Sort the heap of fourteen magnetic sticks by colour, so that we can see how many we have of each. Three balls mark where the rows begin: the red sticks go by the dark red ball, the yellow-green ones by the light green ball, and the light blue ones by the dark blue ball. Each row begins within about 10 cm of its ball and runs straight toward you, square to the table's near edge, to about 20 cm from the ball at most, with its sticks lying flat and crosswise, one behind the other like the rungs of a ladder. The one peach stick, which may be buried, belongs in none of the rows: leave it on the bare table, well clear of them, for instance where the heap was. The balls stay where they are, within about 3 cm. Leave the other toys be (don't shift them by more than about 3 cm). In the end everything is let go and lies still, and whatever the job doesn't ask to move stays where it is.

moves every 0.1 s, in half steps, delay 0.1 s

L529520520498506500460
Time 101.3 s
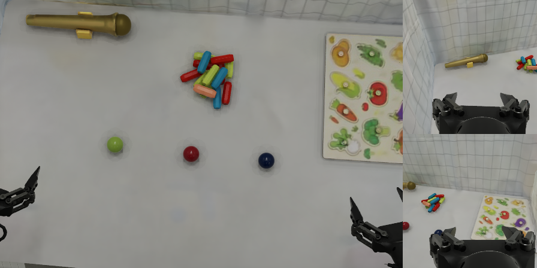C576 R579779291481557580598504520090e585711141 L414778306525560576595501468090e404738162

L559540542494514502460
L588554562492520503460e418538592
L599560572492524503467e412542616
L609564573490526503479
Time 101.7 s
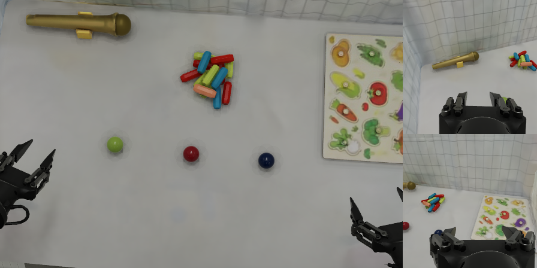C576 R579779291481557580598504520090e585711141 L427786315531563571591502459043e394743175

L607562577490526505489
L603554571490526507500
L593552566490526507500e415470692
L584544560490524507500
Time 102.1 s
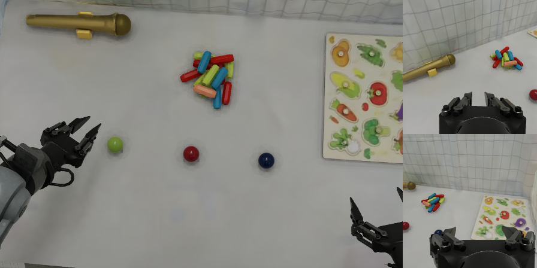C576 R579779291481557580598504520090e585711141 L449797330541568561583500444027e374744208

L576538561493522509500
L576530561492522507500e497478657
L572530559493522509500e506472652
L573526567495524510500
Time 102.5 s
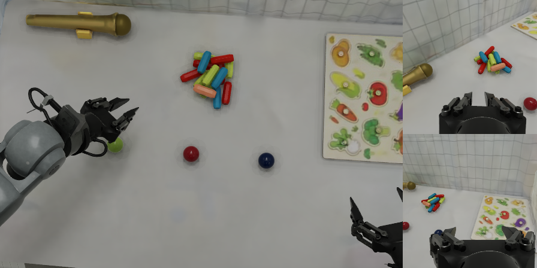C576 R579779291481557580598504520090e585711141 L466804341547573549572499431027e370740241

L581524569495526510500
L593522576491530511500
L600520583491536515500
L601514593491542519500
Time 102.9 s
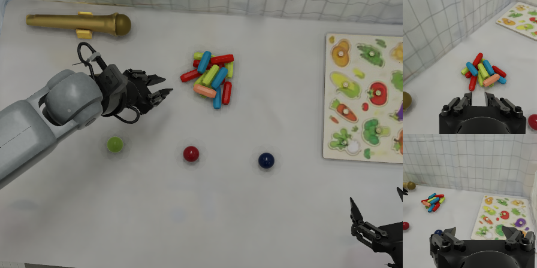C576 R579779291481557580598504520090e585711141 L485809353551579533556499417027e381734271

L599512594491546521500
L578506583493550522500
L555502568494554526500
L515502547497530518500e594442562
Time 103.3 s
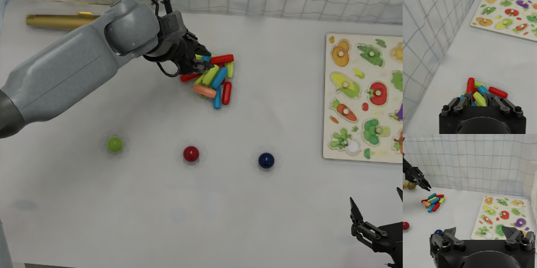C576 R579779291481557580598504520090e585711141 L506810366548587509521498402027e406724299

L496500530501504508500e534472522
L481510509
L494504502
hold
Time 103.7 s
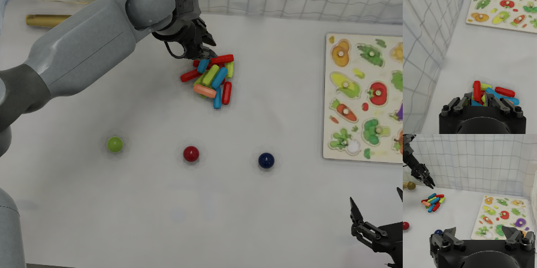C576 R579779291481557580598504520090e585711141 L507810371544590505514498401027e417718306

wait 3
L518528505
L537556508
L536572500
L518570501
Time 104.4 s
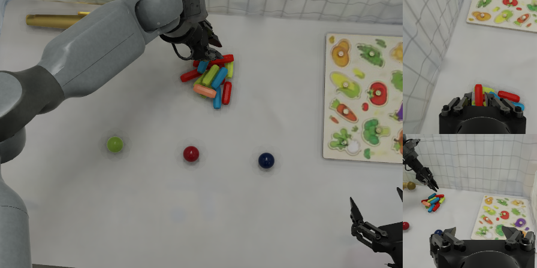C576 R579779291481557580598504520090e585711141 L512817372544590505514498401027e422721306

L500554506
L498538502
L500518500
L502506500
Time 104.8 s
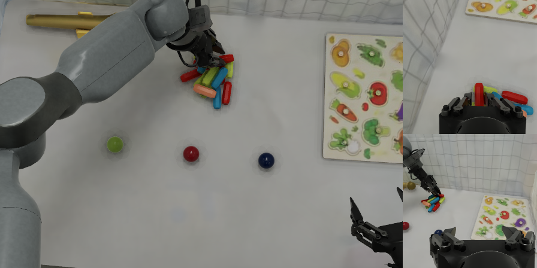C576 R579779291481557580598504520090e585711141 L512827372544590505514498401027e428726305

hold
L504500500
hold
hold
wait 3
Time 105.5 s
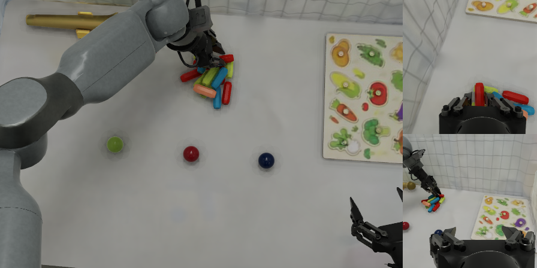C576 R579779291481557580598504520090e586711141 L513827372544590505514498401027e428726305

hold
R491500521488508499460 L500500498502498500473
R483500541474516498460 L500500500502498500473
R464482557480510499460e590566582 L500474496500500500482
R464478559488506501465e625512604 L498448498498500500482
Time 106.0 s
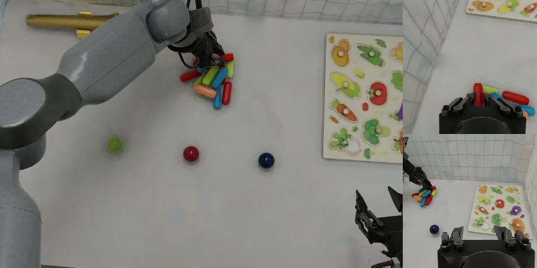C576 R579782294489567573599506510055e592717148 L513827372543590505514499401019e426725305

R471492546484506501477 L489424463500504502482
R469496540482504499488 L481418421502508504490
R469494544484504499500e610480645 L476450375500512504490
R467494548484504499500 L478478353500516504490
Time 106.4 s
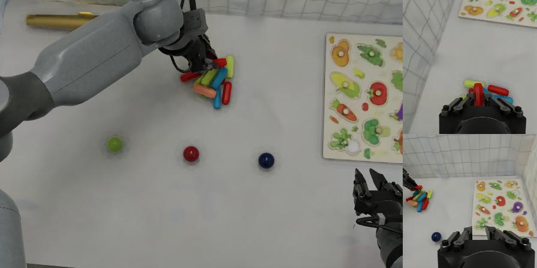C576 R574781302493576565600509500027e614717170 L508815362541591504513499401019e414720304

R471498550484506499500 L473496343499518508490
R473496552484506499500e583378695 L469498344499518508490
R483496541488504497500e557358669 L466494348501518510490
R494496530489500493500 L458496348503516510490e466408504
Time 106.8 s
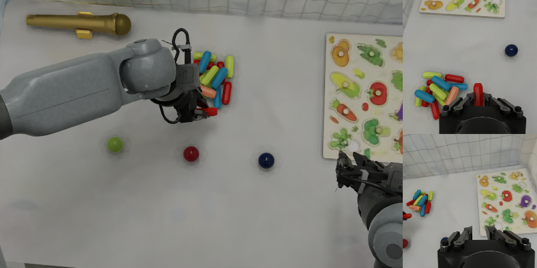C576 R568781310495583556599512491027e631703202 L502814333536593499503498400019e400713300

R482504531486504497500 L458508352503516510490
R477504544484508499500 L458518354501516508490
R460510565478508499500 L475546401498510506490
R442516584474512504500 L489568453e525510512
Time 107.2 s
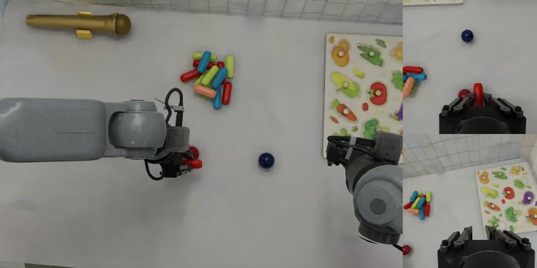C576 R563782316496589546598513482027e630678232 L495817307531595497493499400019e395702300

R423522601476512504500 L497548488e529494518
R407530606476514506500 L492516499
R404536595480510505500 L499496508
R407536584486508505500e453610599 Le519470515
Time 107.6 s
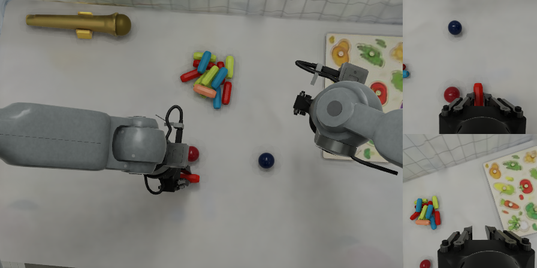C576 R549786335496595530594514469027e614667265 L494824303530595496492498400019e399702302

R397548571486508507500e454638587 Le527460518
R383556572489508511500 L496498504
R372562567491506509500
R372564563492504505500e393590579 Le527466514
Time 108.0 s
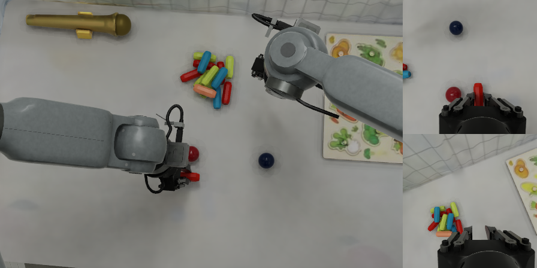C576 R530794351494597523591515462027e602687284 L494824303529596497492499400019e402698304

R370566557 Le535454520
R369566549 L496500504
R386556538e394576539 L496502502
R404546531e411578522 Le529468512
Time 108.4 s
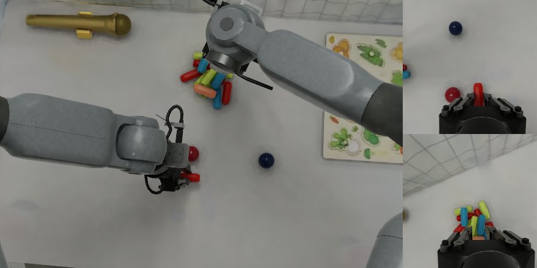C576 R508806362494597521591515460027e582701296 L494824303530595497492499400019e405694306

R441530510 Le529466512
R474514500 L498498504
R496502500
hold
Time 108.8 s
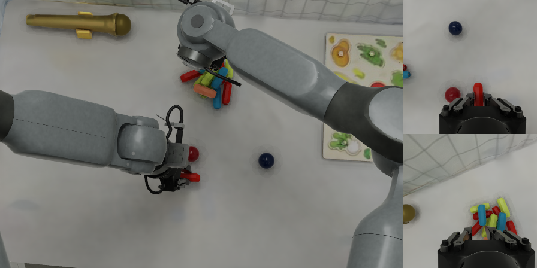C576 R498811365493598521591515461027e572709298 L494824303530595497492499400019e408691307

hold
hold
hold
hold
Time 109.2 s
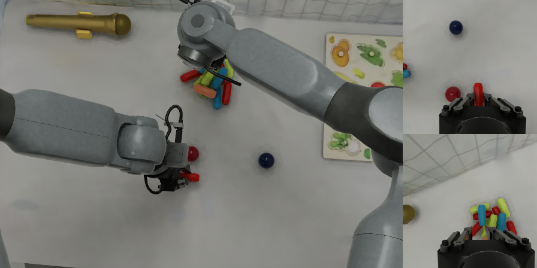C576 R498811365493598521591515461027e572709298 L494824303530595497492499400019e409691308

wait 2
R509528515498498500500 L502514500
R520556531 L504526500
R524572526500500500500e485560487 L500530500
R517574511e487570483 L500524502e525500508
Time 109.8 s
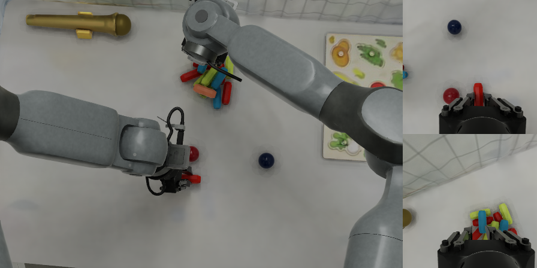C576 R501817369493597521591515462027e570712298 L494827303530595497492499400019e410692308

R500558496 L500518504e527492510
R496540496 L496516506
R496518498 L494510506
R498508498e498518494 L498506502
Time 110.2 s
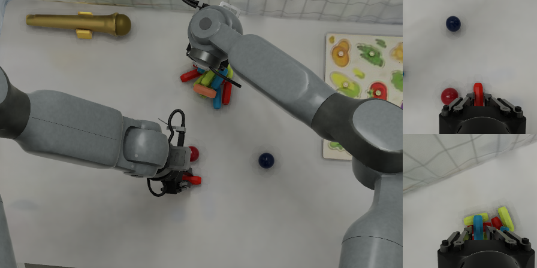C576 R502827370492598520591515462027e568721296 L494830303530595497492499400019e414692309

Re500514494
R498502498
hold
hold
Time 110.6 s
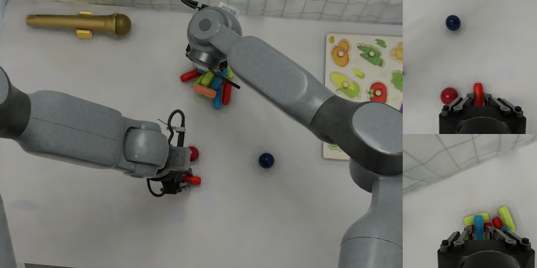C576 R501827370492598521591515462027e568723296 L494830303530595497492499400019e414692309

R500500498500500500472 L500498502500500500514
R500500498500500500472 L500498502500500500509
R502476500500500500482 L500484502500500500507
R502452500500500500482e516500495 L500472502e504468502
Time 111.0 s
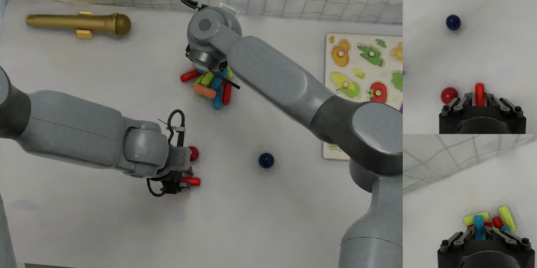C576 R501827369492598520591515462018e569723295 L494830303530595497492499400027e414691309

R526430472502474500482e569488481 L500442502500496498500e492448497
R546424437502450504490 L498422502500490500500
R580456408502430502490 L502426534500474498500
R593480399502418500490 L510438563500462496500
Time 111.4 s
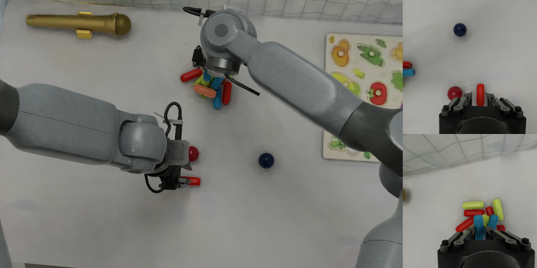C576 R505815360486597517598516487018e581718292 L494819305530595498499499400027e412684308

R595500387500414500490 L508464588502452498500
R585498388502412500490e554282498 L509482602502448498500e500498500
R597492385504402496490e518274503 L507494602502446496500e510502505
R602492371502394494490e519332485 L507494608504446498500
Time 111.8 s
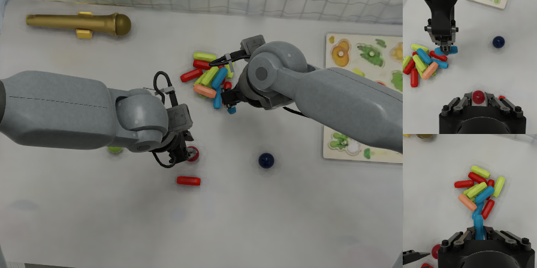C576 R515815341475596508588520542018e598698287 L496813321530595509533498406027e408683307

R596494353500390494490e520380473 L509494604502446498500
R582494346498394496490e514406473 L511494602502448498500
R560504350496406498490 L508496596502456498500
R543514365498420498490 L508494590502462498500e531506512
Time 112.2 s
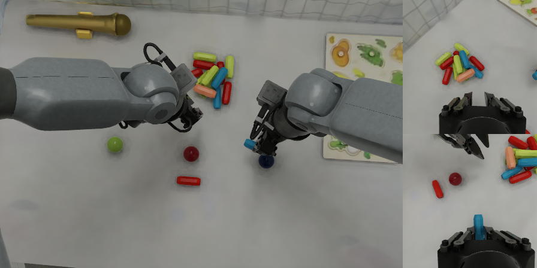C576 R530815314476597491538518591018e600676284 L497812342526594521565499424027e411686308

R520542416498452498490e471488518 L505496576502474498500e533498510
R507564457498480498490e462518533 L504496566504486500500
R505548488500494498490 L499498538502494500500
R503520490 L499500512
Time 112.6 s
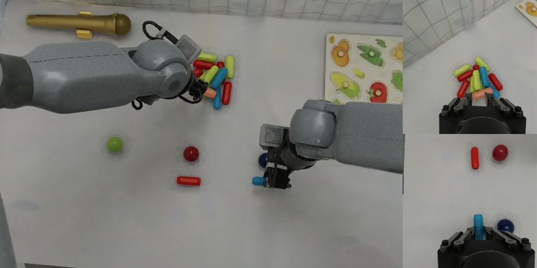C576 R534823300480597484511519598018e597673286 L498811355523594526577499436027e416687310

hold
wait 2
R500510504 L511526513498494500500
R502518504 L524554528498490500500
R502522502 L522562527500492500500
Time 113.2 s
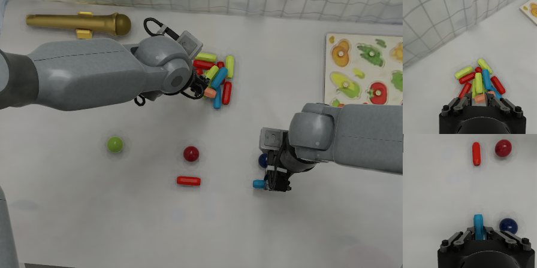C576 R534825299480597484510519598018e595675287 L500814358522594526578498438027e418689310

R502520500 L509554519
R500516498e483502513 L501538510
R500512500e481498511 L500528504
R504512498 L500520502
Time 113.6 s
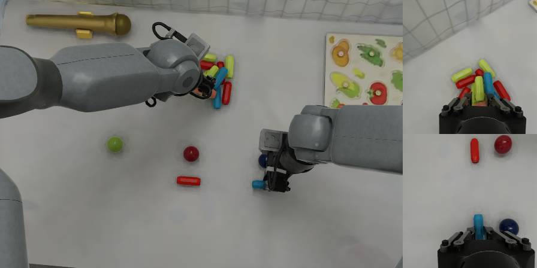C576 R534829299480597484510519598018e594677289 L502824360522594527580498440027e424697312

R502510502 L500520502
R502506498 L500514500
L502506500
hold
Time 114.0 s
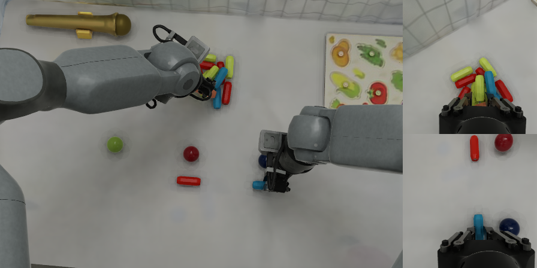C576 R534830300480597484510519598018e593678290 L502827361522594527580498440027e425699312

hold
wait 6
R500500500500500500514 L498500500500500500473
R500498500500500500509 L498500500500500500473
R500476504500500500507 L498478500500500500482
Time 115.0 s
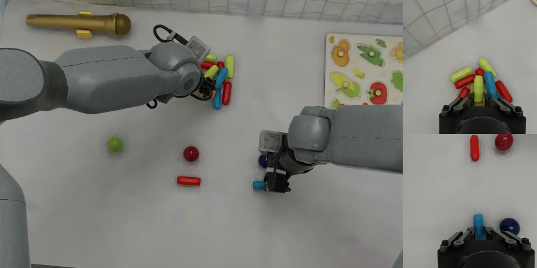C576 R534830300481597484510519598022e593677289 L502827361522594527580498440019e425698312

R501456508 L498456500500500500482
R490426527504526502500 L477430482498512500482
R481404541508554503500 L457416459494524500490
R462426567511574507500e541472459 L427446431490536501490
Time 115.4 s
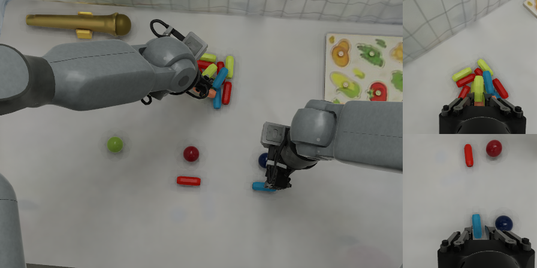C576 R534821302479597487523518596026e596673286 L499818358523594524576498435019e420692311

R454460585513584507500e519500485 L414478412488546501490
R458484585512586503500 L399500399486552505490
R455492573512586503500 L401498402486554505490e462438476
R452496567510586501500 L403498406486554505490e477438480
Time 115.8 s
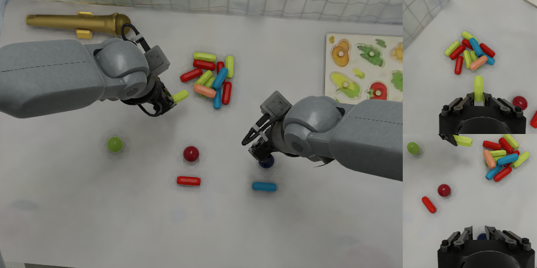C576 R527813320476596512574511566026e600672283 L482813341527596508550493414019e406680306

R450498565508584499500e455542543 L398498409486554507490
R447496572510582497500 L399498407487550509490
R447498574510584495500 L401498406489550509490
R439498578508584493500 L408506410491544509490
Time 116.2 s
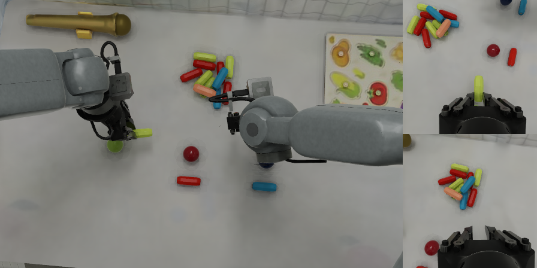C576 R520812336492595531600506508026e591682291 L462813322522597489514486402019e402670302

R433498583506584494500e395596553 L412516416493538509490
R431496581506560496500e410596536 L446540443494522504490e480524495
R434504565500542500500 L476558472496508500490e484552507
R462504537500522500500 L495540490
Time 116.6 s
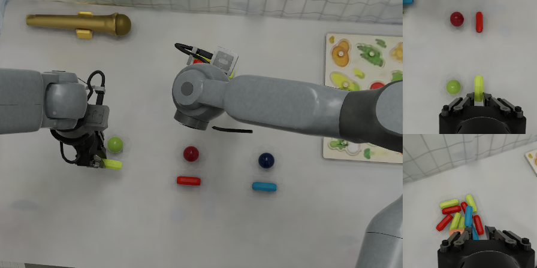C576 R511811352514593533591501458026e575695299 L448819309514597481492482402019e400669300

R477500516502506502500e480520503 L500512502
R492502499e500514498 L503498508
R498502498 L502498506
R500500500
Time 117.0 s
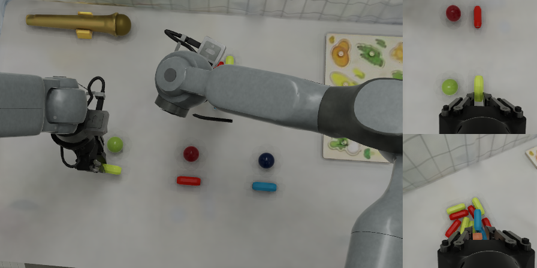C576 R507812355516593533588502452026e569700301 L448823308514597480492481402019e399674301

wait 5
R509526517498502500500 L500514500
R518554535498504500500 L502528502
R520570531e493572490 L500530498
R511572513e493582486 L502524498
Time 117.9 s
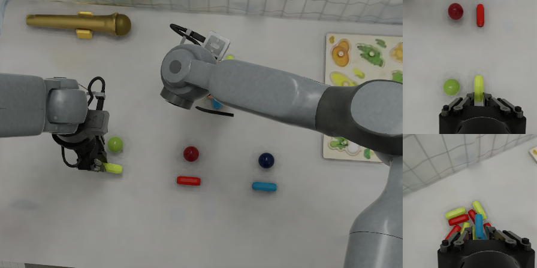C576 R510817360516593533587502451026e568704300 L448825309514597480492481402019e400676302

R500560494 L502518500
R500542496 L502518498
R496520498e497534492 L502510498
R496508498e499526492 L500504498
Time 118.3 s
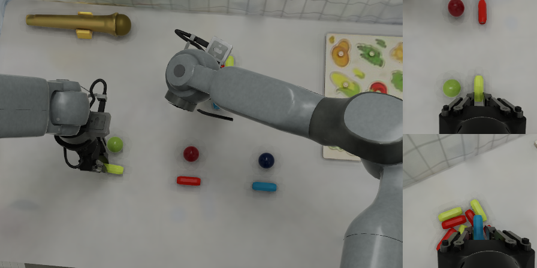C576 R511827361517593532587501451026e568714299 L448829309514597480492481402019e401678303

R496504496
hold
hold
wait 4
R500500500500502498473 L500500498500500500514
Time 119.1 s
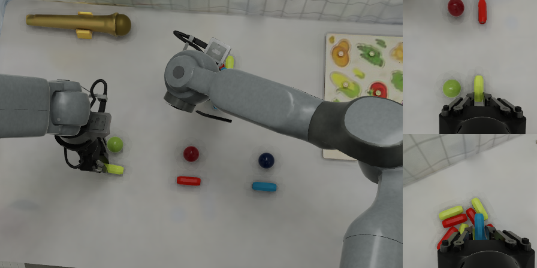C576 R510828360516593532587502451026e568717298 L448829309514597480492481402019e401679303

R500500500500502498473 L500498498500500500509
R496474498500500500483e512506495 L500482502500500500507
R498450498500500500483e522496495 L502468504
R509434459498470506483 L507438516502494500500
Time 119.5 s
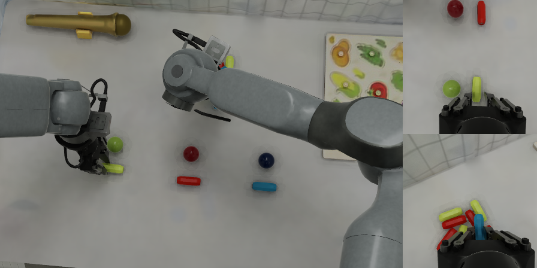C576 R511825360518593532587500450017e571716297 L448827309514597480491481402027e400677302

R525428422499438510490 L513418519502490498500
R549454394495420510490 L537434550506482494500e470476476
R562484386493412509490 L559462574509476491500e481508491
R564500383488410507490 L568484588511472489500
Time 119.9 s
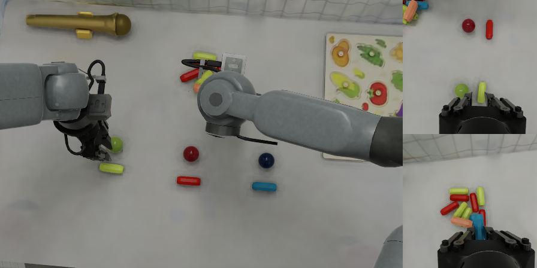C576 R512814345495594532600507496017e592707289 L453815316518597484500484401027e397671299

R563500388488410507490 L566494592511472489500
R559498396488412505490 L564500592511470491500
R559500396486412501490e542416463 L566500594511470491500
R553498396486412499490e504388498 L568500592512470493500
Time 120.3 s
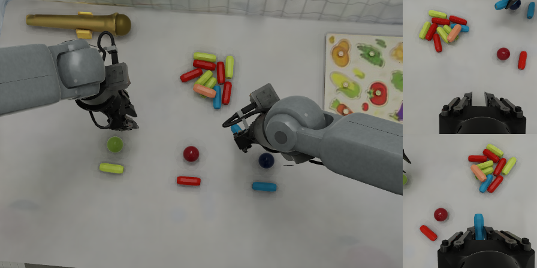C576 R521815321473595512579515559017e610697276 L467813334527596496520491403027e399676302

R559496394488406497490 L566500592514470493500
R560506386487404493490 L564500588512474493500
R556518382487408491490e450422537 L558500582510476495500
R535544421492444495490e439454552 L549500571508484497500
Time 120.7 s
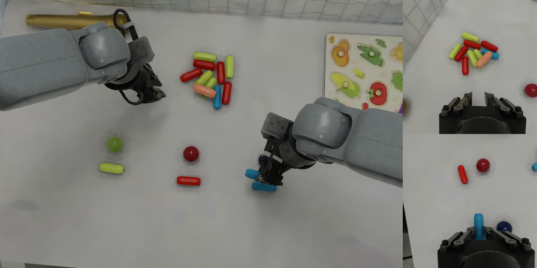C576 R530816299474596485527522594017e610683276 L480814351531595510539497408027e405683305

R522566466498476494490 L540502555504490498500
R513550491500492496490 L518502533e531500512
R503522492 L503500514e516492505
L494500504
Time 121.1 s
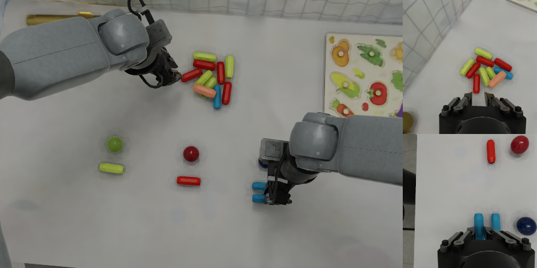C576 R534824291480596479510524597017e602680283 L487814360532594514545498411027e411686308

L496500502
hold
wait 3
R502512500 L519528511500502500500
R502526500 L537556520500506500500
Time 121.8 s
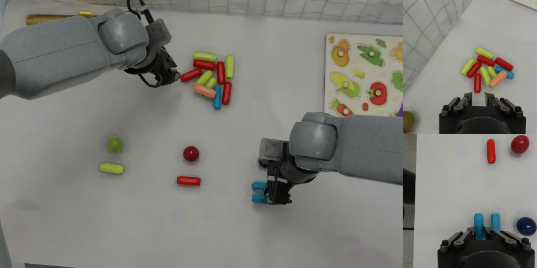C576 R534825291480596479510524597017e601680284 L487814361531594514545499411027e413686309

R502528498e477504520 L533574512
R502522498e473498522 L513574509
R504516500 L498558506
R502514504 L498542502
